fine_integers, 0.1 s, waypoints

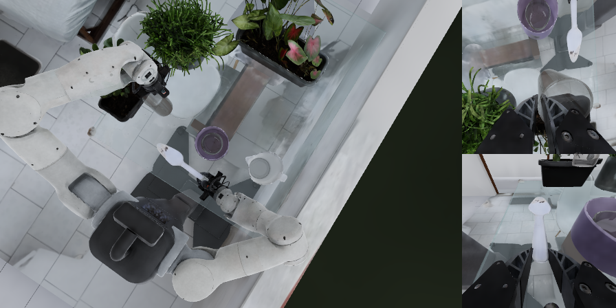R 198 -12 31, 0 78 -63, 100 0 0, 24. L 398 291 267, -1 1 -100, -98 17 1, 4. Camera 302 -111 1191, 6 4 -100, 58 -82 0
19780,-1165,3145,-16863,-16907,-8084,2381,39751,29122,26703,-20188,24047,165,422

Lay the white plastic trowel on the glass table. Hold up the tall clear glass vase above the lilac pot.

19664,-1002,2345,-17012,-16853,-8101,0,39730,29146,26671,-20137,24077,176,0
